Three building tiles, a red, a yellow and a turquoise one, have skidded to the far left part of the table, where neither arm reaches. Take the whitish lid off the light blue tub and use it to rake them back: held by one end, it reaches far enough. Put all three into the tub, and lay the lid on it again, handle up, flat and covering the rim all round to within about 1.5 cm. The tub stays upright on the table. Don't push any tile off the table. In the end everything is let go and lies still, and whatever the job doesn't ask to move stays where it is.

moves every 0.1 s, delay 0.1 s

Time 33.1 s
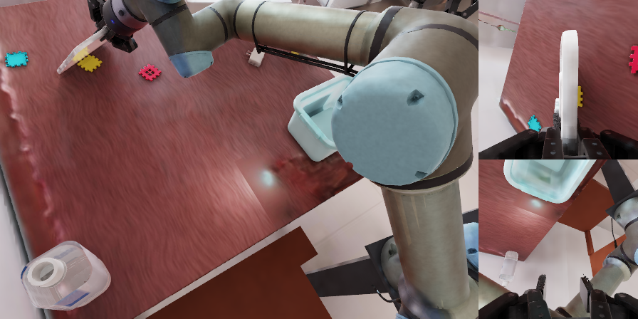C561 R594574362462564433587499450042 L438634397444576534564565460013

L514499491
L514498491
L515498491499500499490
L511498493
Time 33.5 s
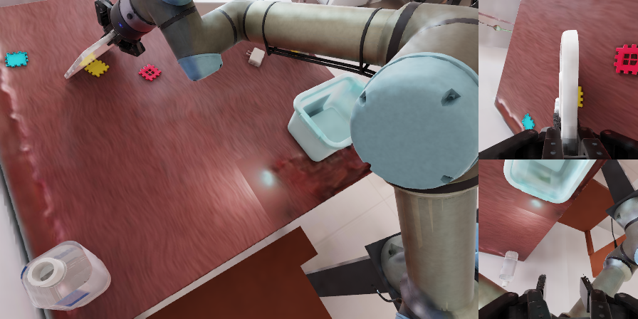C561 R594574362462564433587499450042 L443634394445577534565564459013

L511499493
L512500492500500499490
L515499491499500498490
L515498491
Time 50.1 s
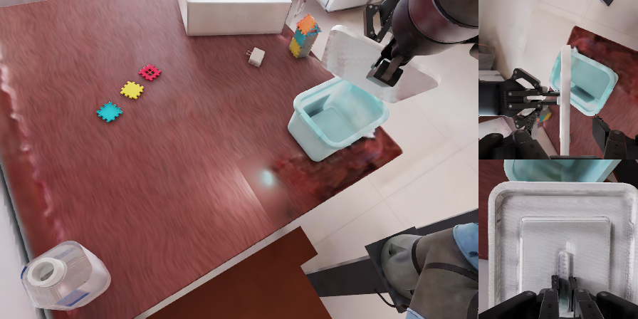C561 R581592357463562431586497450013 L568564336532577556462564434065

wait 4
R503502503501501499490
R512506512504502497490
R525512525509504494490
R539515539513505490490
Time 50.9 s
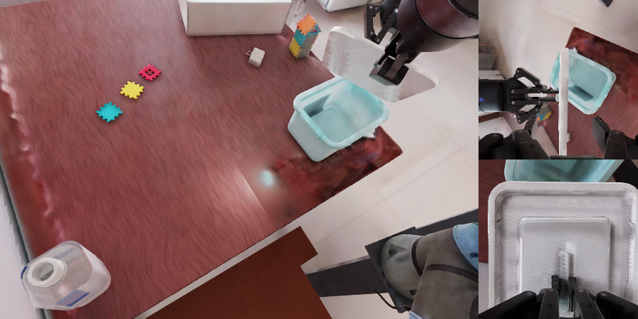C561 R584594361463567435585496448013 L568564336532577556462564434065

R551519550517507487490
R562520559519509485490
R572520564521510483490
R579516568522512482490
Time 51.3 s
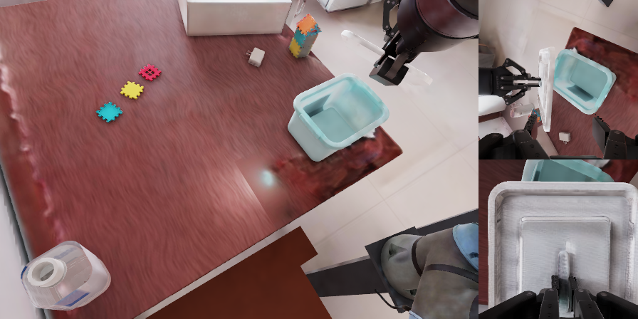C561 R601600378470583452580495440013 L568564336532577556462564434065

R584513568523512481490
R586508565522513482490
R584504559521512483490
R578500551519512485490
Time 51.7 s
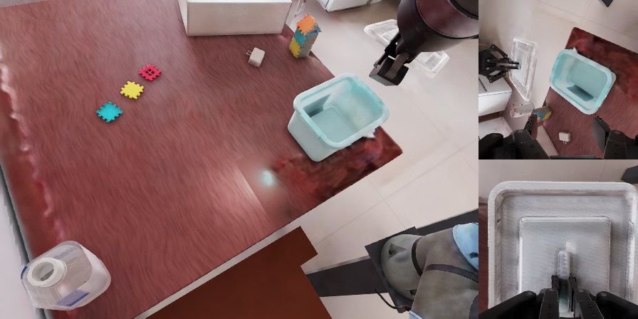C561 R634605405488598484567497426013 L568564336532577556462564434065

R567498541516510488490
R552497530512508490490
R533497518507505494490
R515498507503502497490
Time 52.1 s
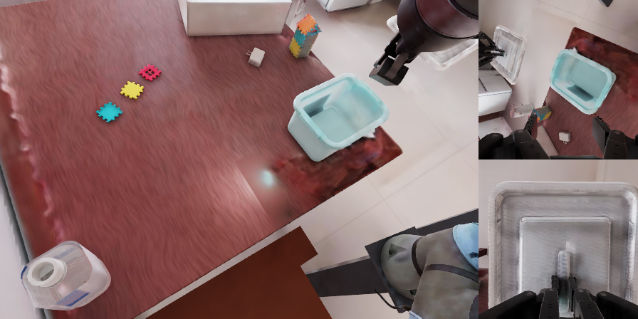C561 R654605418500600502559501419013 L568564336532577556462564434065

R505499501
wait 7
L497500502
L488501507498500501500
L473504514496500502500
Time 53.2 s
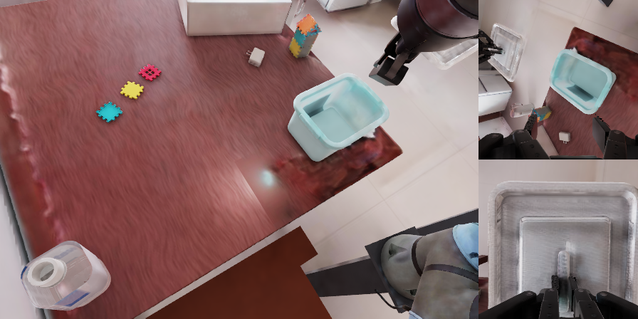C561 R655605418501600502559501419013 L567564337532577556462564433065

L458508523494501503500
L445514531493502504500
L434520539492502505500
L424528546490502506500
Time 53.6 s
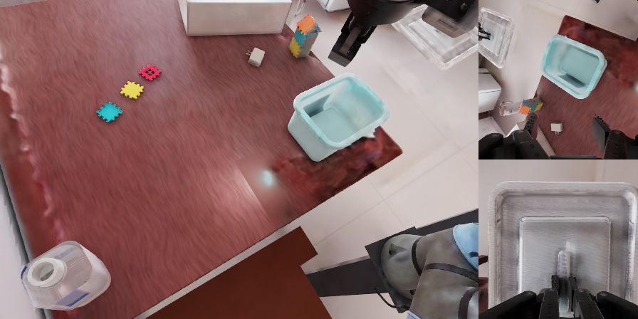C561 R655605418501600502559501419013 L552567345529582550459558429065

L416538552489502506500
L412549557488503507500
L410561560488503508500
L410571562488503508500
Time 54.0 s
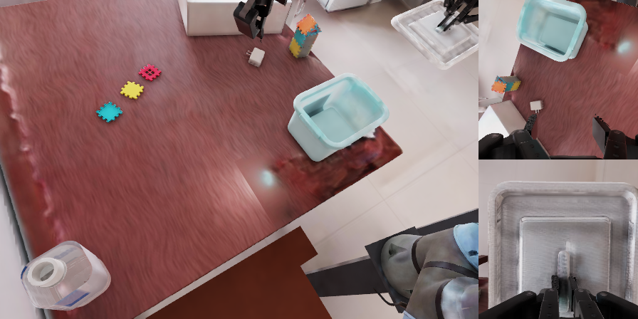C561 R655605418501600502559501419013 L518584366522591535451542423065

L413582562488502508500
L418590561488502508500
L425597558488503509500
L433600553488503508500
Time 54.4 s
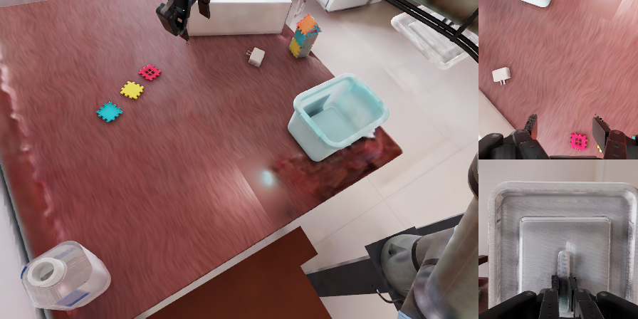C561 R655605418501600502559501419013 L488614387513597521446524420065

L442602547489503508500
L452598541490502507500
L461592534491502507500
L469582527492502506500
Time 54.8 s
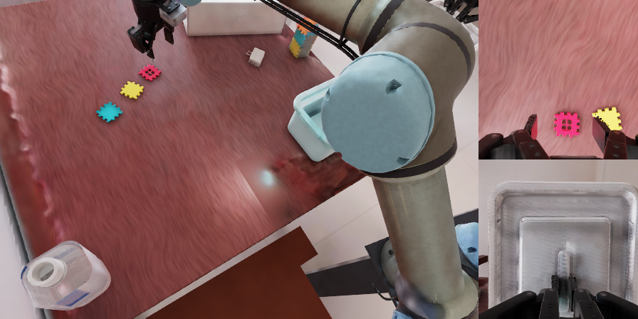C561 R655605418501600502559501419013 L468649402504600508442509419065

L478569520494502505500
L485552514496502504500
L492533508497501502500
L496516504
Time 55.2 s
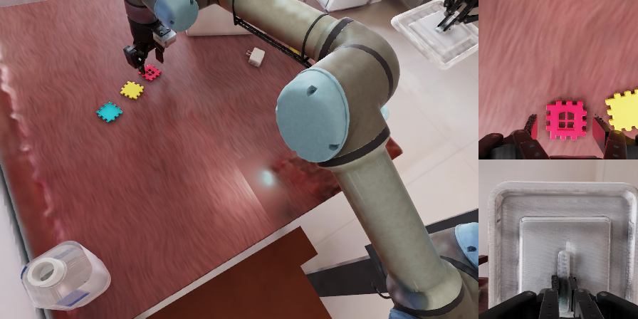C561 R655605418501600502559501419013 L462669408499600501440500420065

L499505501
L501502500
L501502500
L501502500
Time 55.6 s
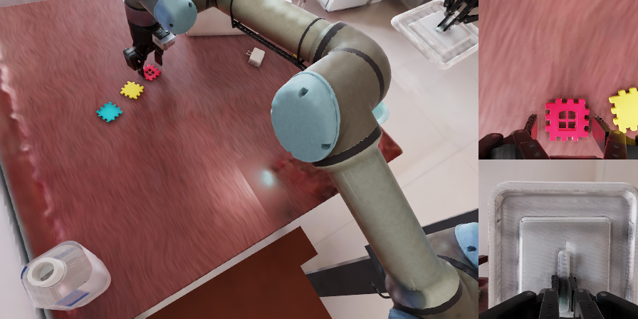C561 R655605418501600502559501419013 L462670408499600501440500420065

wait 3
L500502499
L500503499
L500503498
L500503498
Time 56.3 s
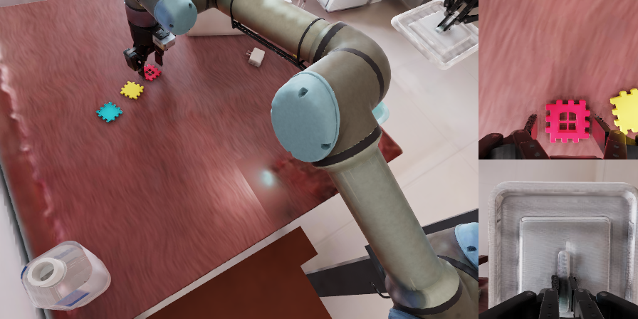C561 R655605418501600502559501419013 L462670408499600501440500420065

L500503497
L499501497500500499500
L499500497
L499499498
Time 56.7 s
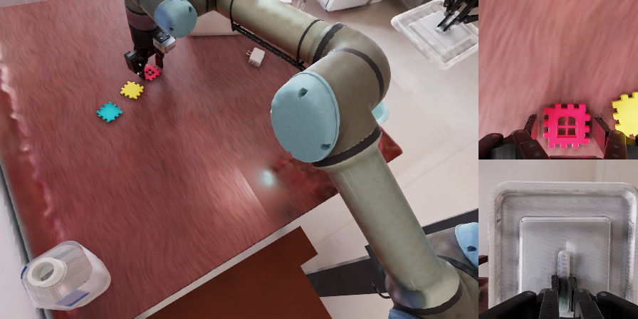C561 R655605418501600502559501419013 L462671407500600500440500420065

L500502499
L499502499
hold
L499502499
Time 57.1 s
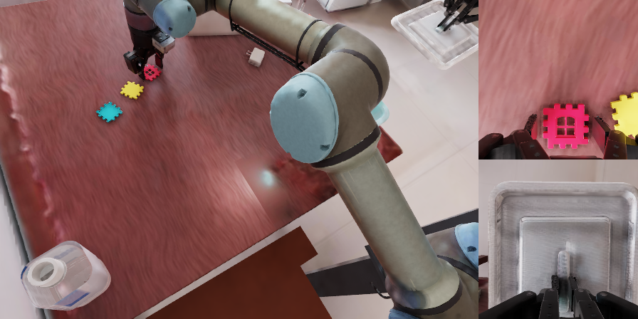C561 R655605418501600502559501419013 L462672407500600500440500420065

L499502500
L499503500
L500502500
L500502499
hold
L499501500
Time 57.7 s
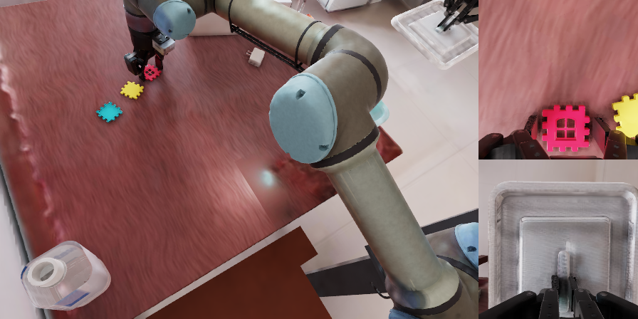C561 R655605418501600502559501419013 L462673407500600500440500420065

hold
L499501500
L499502500
L499502500
L500500500
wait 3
L500499500
L500497500
L500497500
L500498500
hold
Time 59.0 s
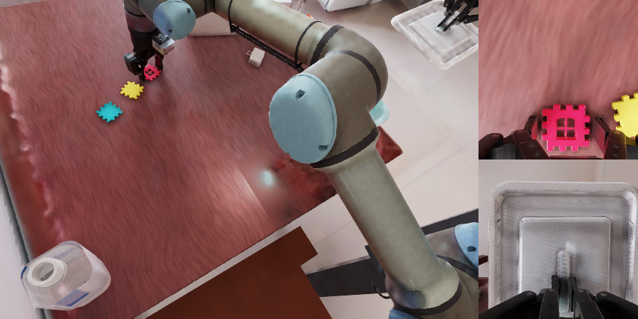C561 R655605418501600502559501419013 L462673407500600500440500420065

hold
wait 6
L500498500500500500460
L500499500500500500460
L500499500500500500460
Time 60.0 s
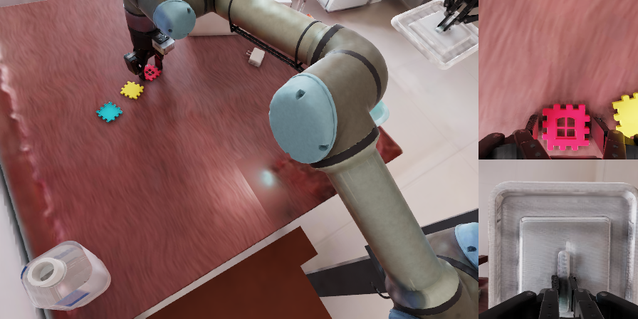C561 R655605418501600502559501419013 L462673407500600500440500420055

L500500500500500500460
L500495500500500500460
L500489500500500500460
L507471494
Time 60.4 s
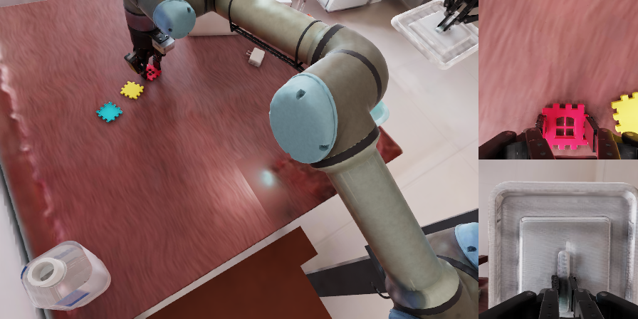C561 R655605418501600502559501419013 L462672407500600500440500420047

L514457489
L513466490
L506485496
hold
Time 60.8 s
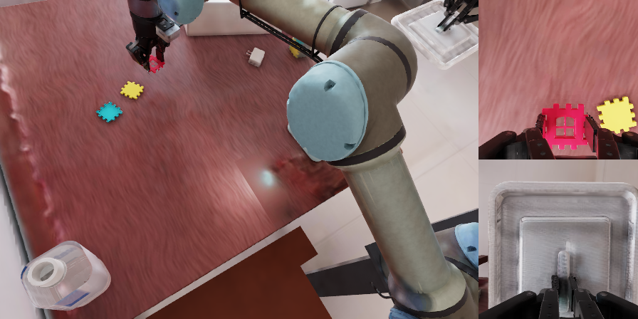C561 R655605418501600502559501419013 L465661404500600501440500420047

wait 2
L504499502
L514493507
L530482513500502500490
L547470519500503500490
L564462522500505500490
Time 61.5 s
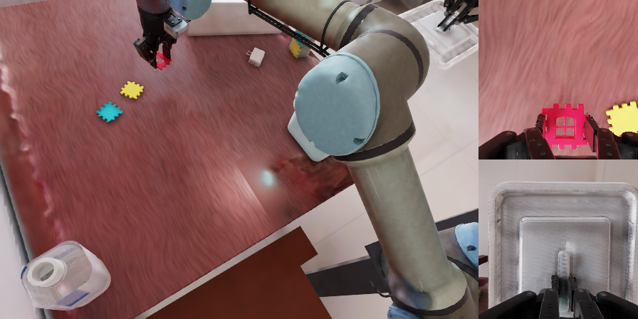C561 R655605418501600502559501419013 L474656408500600500438500421047

L579457521500505500490
L592454517501506501490
L601454509501506501490
L608456500500506500490
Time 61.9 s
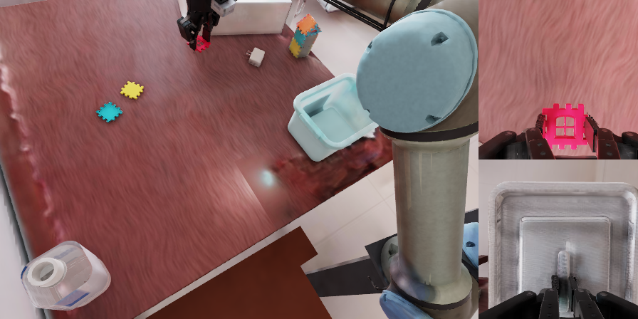C561 R655605418501600502559501419013 L506641415500600500433500426047

L612459488500506500490
L613465477500507500490
L611472466501507501490
L604480457500507500490
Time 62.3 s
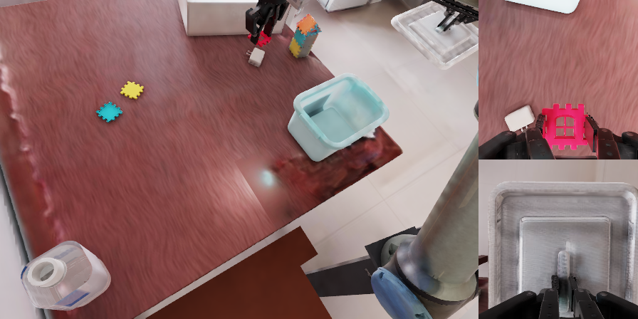C561 R655605418501600502559501419013 L546628408500600500427500432047

L596487450500507500490
L585494445500507500490
L574501444500506500490
L562506446500505500490
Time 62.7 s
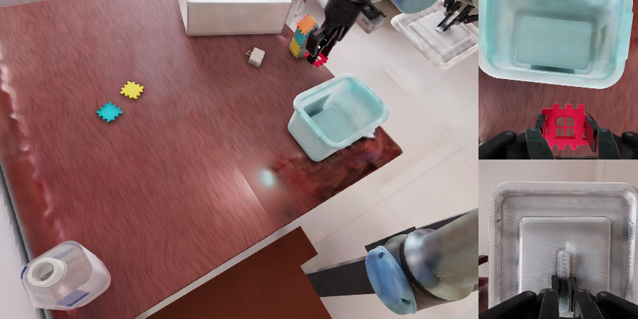C561 R655605418501600502559501419013 L578626389500600500421500438047

L549509451500504500490
L538510458501504500490
L526508468
L515505481
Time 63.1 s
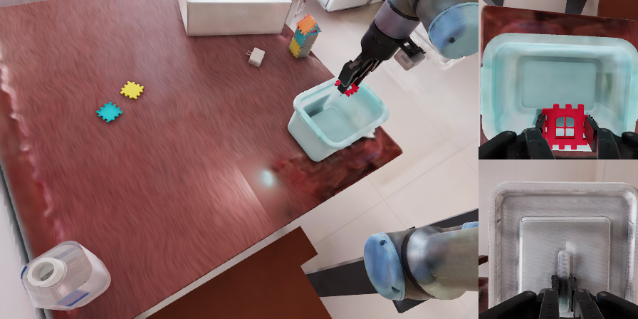C561 R655605418501600502559501419013 L593629375500600500419500442047

L506502492
L502501498
hold
hold
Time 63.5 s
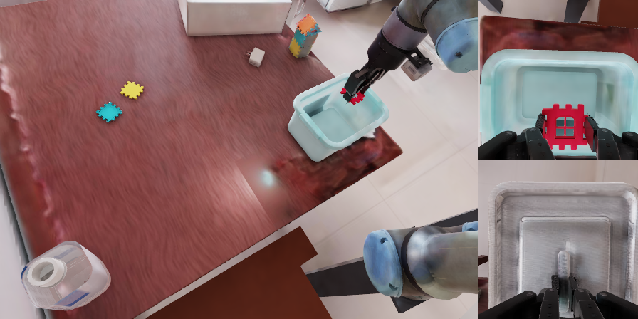C561 R655605418501600502559501419013 L595630371500600500419500442047

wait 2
L500506502
L499522505
L499544508
L499563508
L500573504
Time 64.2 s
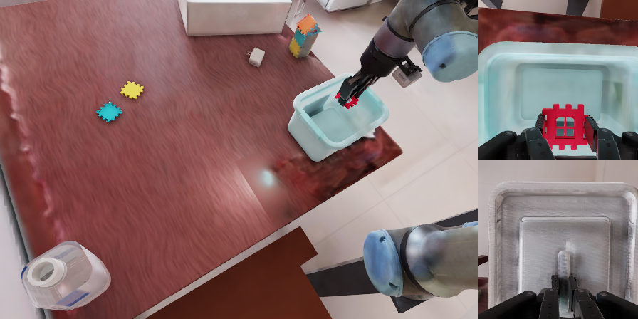C561 R655605418501600502559501419013 L595639373500600501419501442047

L500575499
L500569493
L500555491
L501535492
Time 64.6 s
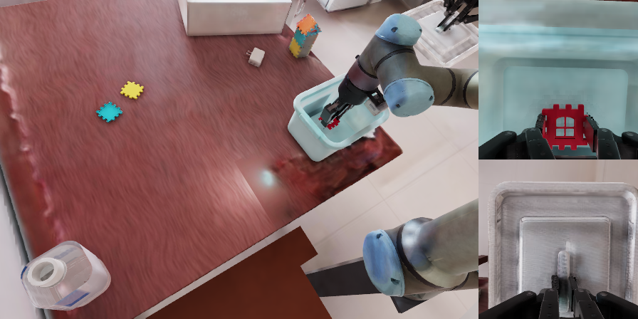C561 R655605418501600502559501419013 L595667373500600501419501442047

L500516496
L500505498
hold
hold
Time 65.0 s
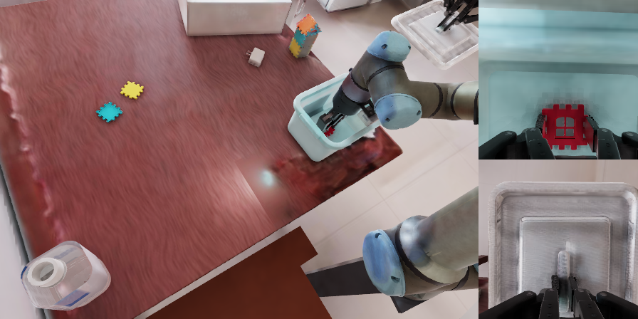C561 R655605418501600502559501419013 L595671371500600500419500442047

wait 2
L500500500500501500518
L500500500500501500518
L500496500500500500518
L500492500500500500512
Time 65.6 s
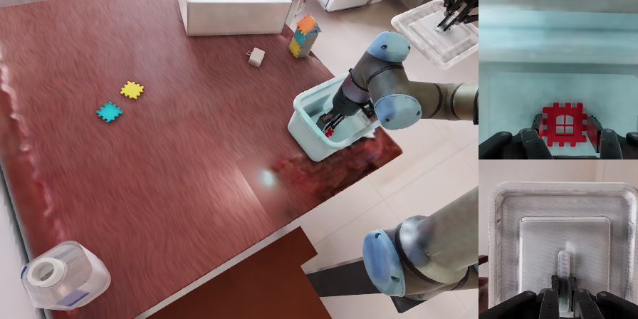C561 R655605418501600502559501419013 L595671371500600500418500443059

L500474500
L500459501
L500447502
L500446501
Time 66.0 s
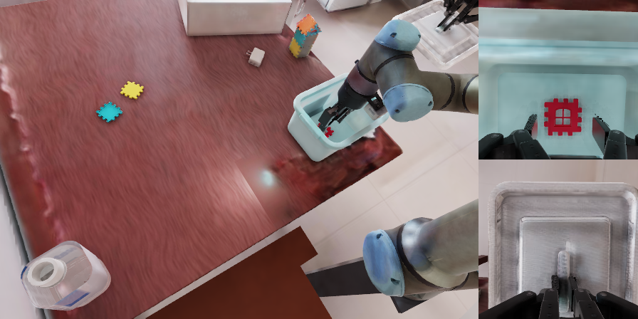C561 R655605418501600502559501419013 L595659371500600500418500443065

L500445501
L500445500
L500447501
L500449501
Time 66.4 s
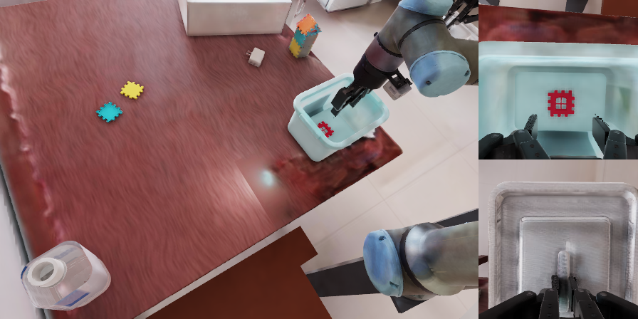C561 R655605418501600502559501419013 L595640371500600500418500443065

L500467501
L500485500
hold
hold
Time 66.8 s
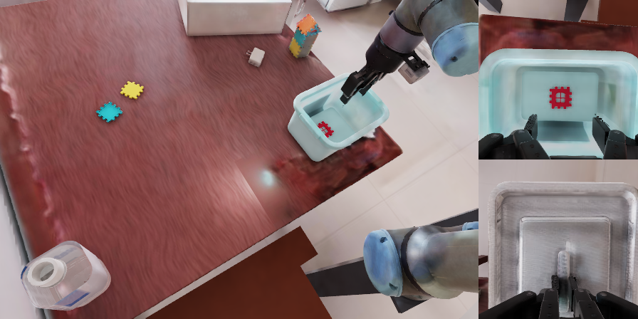C561 R655605418501600502559501419013 L595632371500600500418500443065

hold
L498498502
L492496510500498500500
L482493521500497500500
L470491532499495500500
L458490541499494500500
L446491548500492500500
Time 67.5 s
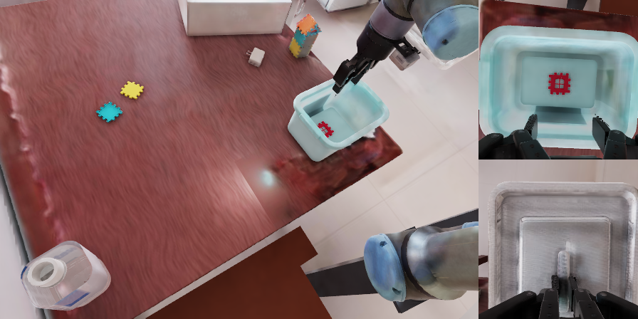C561 R655605418501600502559501419013 L586629381500600500421500438065

L434495551500491500500
L421500551500490500500
L409506549499490500500
L397513544500489500500
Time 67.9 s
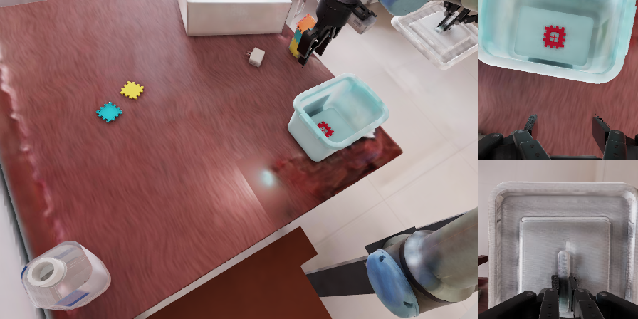C561 R655605418501600502559501419013 L559628400500600500429500429065

L388520536500489500500
L382528525500488500500
L379535513499489500500
L380541501499489500500
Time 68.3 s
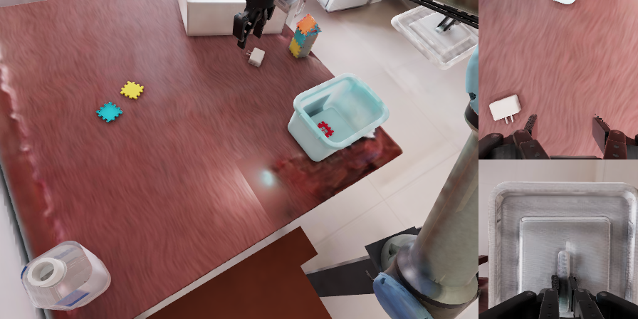C561 R655605418501600502559501419013 L518636410500600500440500420065

L383546489499489500500
L390548478500489500500
L400549470500490500500
L412547465500492500500
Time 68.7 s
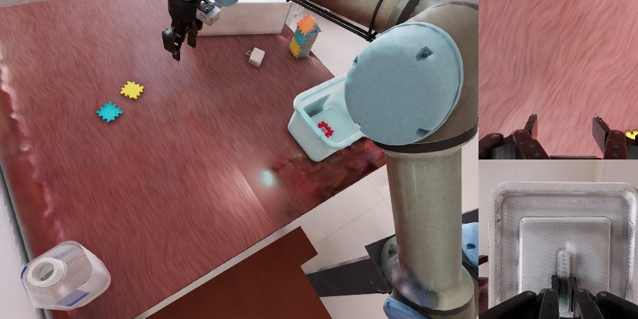C561 R655605418501600502559501419013 L477652403500600500451500413065

L427543465499493499500
L442537467499494499500
L458528474500496500500
L475519483500498500500
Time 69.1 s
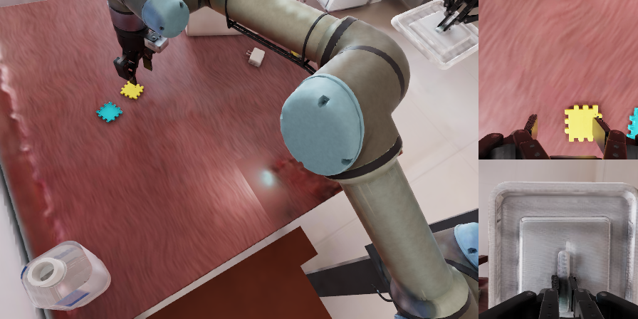C561 R655605418501600502559501419013 L455665392500600500458500409065

L489509492
L497504498
hold
hold
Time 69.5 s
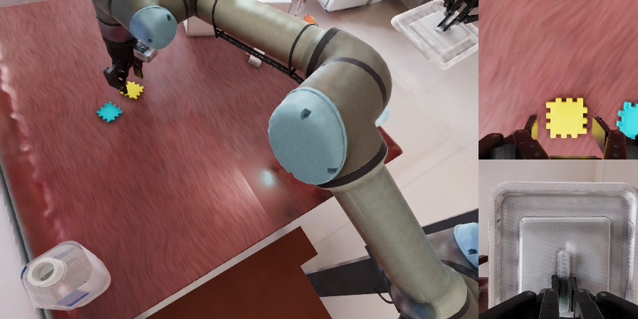C561 R655605418501600502559501419013 L452667390500600500459500409065

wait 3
L501506499
L501517497
L501522496
L500515497
